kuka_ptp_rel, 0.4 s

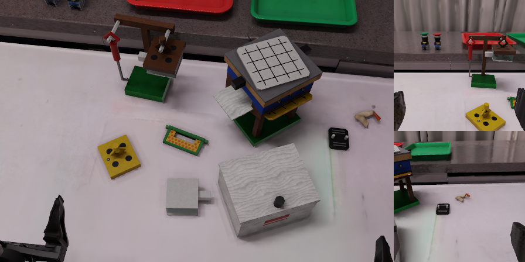R joints 2 -2 2 -8 14 10, 182 -291 176, 99 0 -17, 0 -100 -3, 100. L joints 0 -1 2 4 5 -5, 179 292 201, 100 2 -5, 2 -100 -1, 100. Camera 2 15 752, 51 6 -86, 11 -99 0

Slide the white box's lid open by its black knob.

R: PTP_REL {A1 1.92, A2 7.18, A3 -4.12, A4 1.47, A5 2.60, A6 -4.21}
R: GRIP(49.7)
